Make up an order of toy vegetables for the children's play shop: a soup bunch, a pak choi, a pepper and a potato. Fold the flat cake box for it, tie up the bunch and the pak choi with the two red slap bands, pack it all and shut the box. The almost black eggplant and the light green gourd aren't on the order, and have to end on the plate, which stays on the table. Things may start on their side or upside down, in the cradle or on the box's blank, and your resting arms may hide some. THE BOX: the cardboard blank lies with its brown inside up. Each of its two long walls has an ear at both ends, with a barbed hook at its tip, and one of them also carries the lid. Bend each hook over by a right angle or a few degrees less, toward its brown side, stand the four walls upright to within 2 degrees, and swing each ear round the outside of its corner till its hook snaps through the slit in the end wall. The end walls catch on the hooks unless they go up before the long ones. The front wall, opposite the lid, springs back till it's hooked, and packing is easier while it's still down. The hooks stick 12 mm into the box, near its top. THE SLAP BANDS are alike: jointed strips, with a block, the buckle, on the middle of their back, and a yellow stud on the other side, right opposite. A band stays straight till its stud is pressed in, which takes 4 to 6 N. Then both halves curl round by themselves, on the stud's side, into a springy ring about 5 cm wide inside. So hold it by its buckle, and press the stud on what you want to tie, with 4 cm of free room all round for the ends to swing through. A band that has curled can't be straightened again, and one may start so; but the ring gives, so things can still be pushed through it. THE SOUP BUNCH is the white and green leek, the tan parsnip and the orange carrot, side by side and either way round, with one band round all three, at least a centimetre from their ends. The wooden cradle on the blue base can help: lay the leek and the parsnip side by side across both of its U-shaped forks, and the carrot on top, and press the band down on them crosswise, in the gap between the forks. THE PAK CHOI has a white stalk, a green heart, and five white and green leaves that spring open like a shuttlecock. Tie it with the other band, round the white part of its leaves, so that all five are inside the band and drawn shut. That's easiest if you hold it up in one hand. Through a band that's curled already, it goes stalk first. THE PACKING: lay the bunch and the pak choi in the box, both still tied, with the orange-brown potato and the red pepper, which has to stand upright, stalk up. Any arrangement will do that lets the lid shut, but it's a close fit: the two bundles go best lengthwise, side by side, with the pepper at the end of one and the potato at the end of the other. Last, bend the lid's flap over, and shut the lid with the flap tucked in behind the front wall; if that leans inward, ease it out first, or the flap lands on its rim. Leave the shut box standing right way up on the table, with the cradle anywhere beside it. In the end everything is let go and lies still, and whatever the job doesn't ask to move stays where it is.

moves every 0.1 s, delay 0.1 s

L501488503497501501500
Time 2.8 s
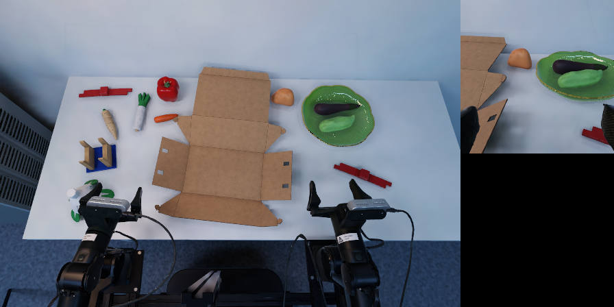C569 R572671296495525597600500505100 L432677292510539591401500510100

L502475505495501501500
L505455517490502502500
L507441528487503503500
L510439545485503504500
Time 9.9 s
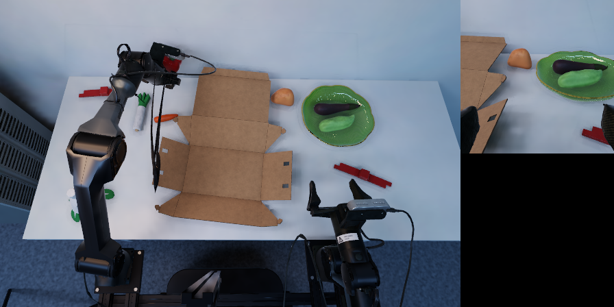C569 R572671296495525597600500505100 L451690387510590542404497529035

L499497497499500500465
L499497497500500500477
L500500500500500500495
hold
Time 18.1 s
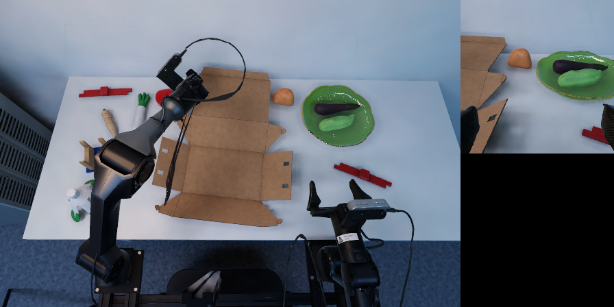C569 R572672296495525597600500505100 L460692376468583546440519422099

L482530502487490498500
L486530503490494500500
L491524503493498500500
L494519503495499500500
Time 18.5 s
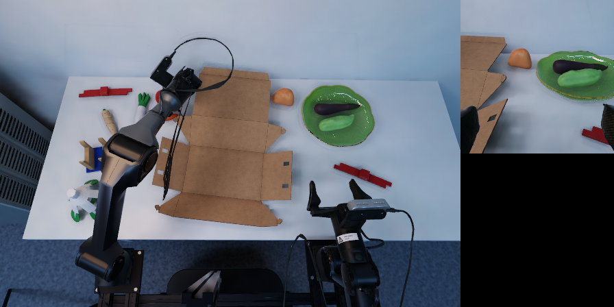C569 R572672296495525597600500505100 L454701378464587533448511415099

L497514502
L498511501
L500507500
L501504500
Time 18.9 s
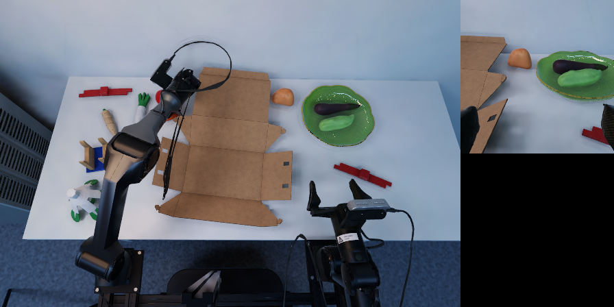C569 R572672296495525597600500505100 L453705378464588531448509415099

L501502499499500499460
L502501499500500499460
L502501499499500499460
L502501499499501499460
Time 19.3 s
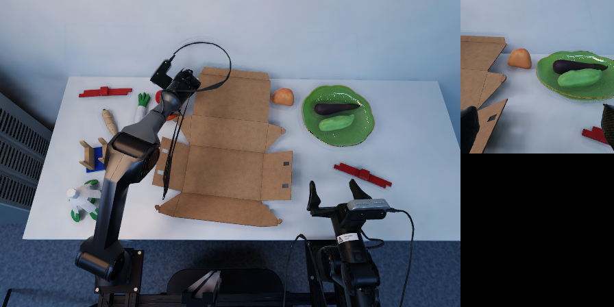C569 R572672296495525597600500505100 L453705378464588531449509415071

L502501499499501499460
L502501499499500499460
L502497499
L502493499501500499490
L502488499502500498490
L503482499502501498490
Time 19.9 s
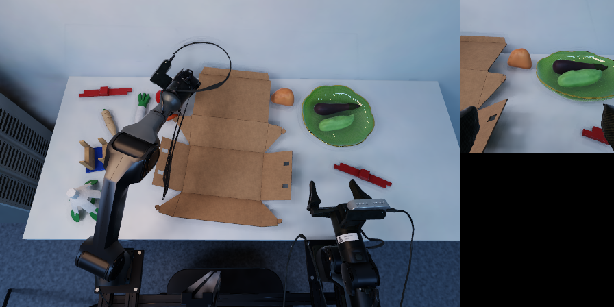C569 R572672296495525597600500505100 L453705378464588531448509415070

L502479500503501498490
L503479500503501498490
L502485499
L502491499
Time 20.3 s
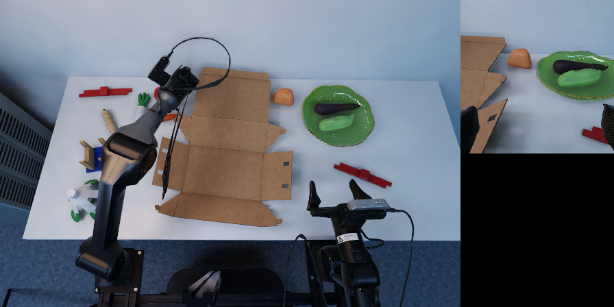C569 R572672296495525597600500505100 L453699378465587534449512415070

L502496499
L502497499
L502497499
L502497499
L502497499
L502497499
L501497499
L501498499
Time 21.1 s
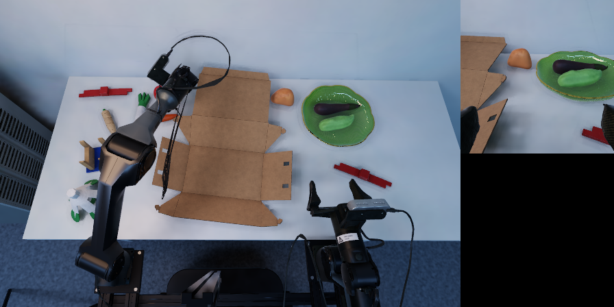C569 R572672296495525597600500505100 L453698378465587534449513415070

hold
hold
hold
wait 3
L500487501502501499490
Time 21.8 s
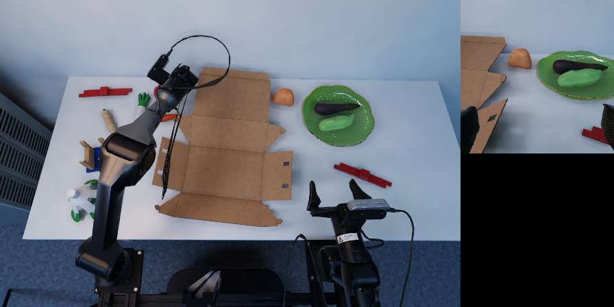C569 R572672296495525597600500505100 L453698378466587534448513415070

L501475502504502499490
L506456497507504497490
L511444492508505494490
L531461474500506485490
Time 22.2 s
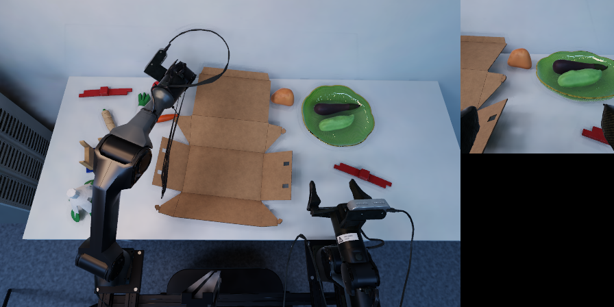C569 R572672296495525597600500505100 L453687377469586540447519418070

L551483459491507476490
L567506448483507471490
L573517443479507469490
L573514441478507469490
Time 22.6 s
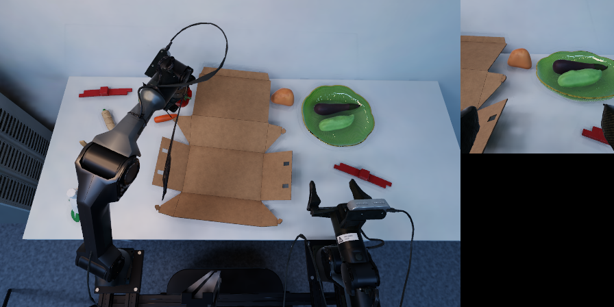C569 R572672296495525597600500505100 L470682363498595530449524418070

L571506441479507469490
L571495441480506468490
L572487442480506467490
L572483442480505466490
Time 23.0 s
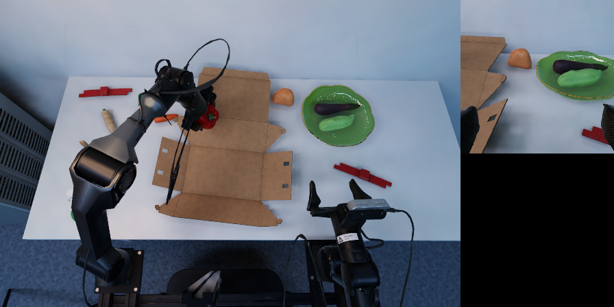C569 R572672296495525597600500505100 L492682346533594508453524415070

L573482442480505464490
L571493446481502462490
L570503453482498461490
L554518470485492469490
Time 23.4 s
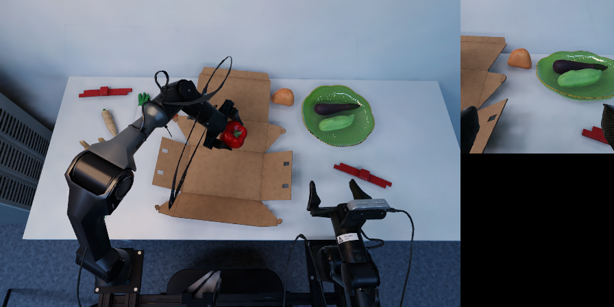C569 R572672296495525597600500505100 L514680328568573488460523411070

L539529483487489478490
L522534494490491490490
L511535498492495497490
L506522498495499500490
